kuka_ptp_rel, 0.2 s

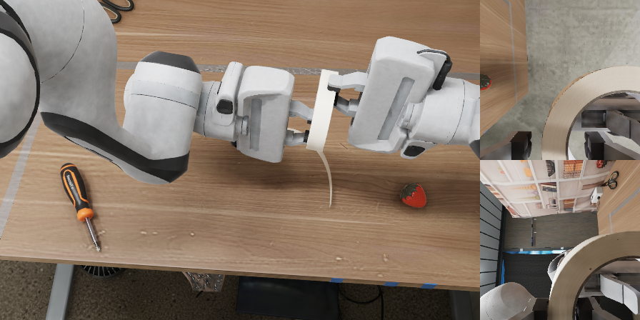R joints 33 -8 -39 -151 91 97 -10, 421 -89 329, 18 98 -1, 0 -1 -100, 20. L joints 21 24 -36 -133 -86 104 108, 424 -68 235, -17 -99 0, 0 0 100, 42. Camera -7 19 869, 50 2 -86, 5 -100 0

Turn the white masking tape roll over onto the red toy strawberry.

R: PTP_REL {A1 -0.20, A2 0.03, A3 0.11, A4 -0.01, A5 -0.06, A6 -0.12, A7 0.00}
R: GRIP(0.0)
L: PTP_REL {A1 -0.05, A2 0.16, A3 0.04, A4 0.12, A5 0.02, A6 -0.22, A7 0.11}
L: GRIP(47.9)
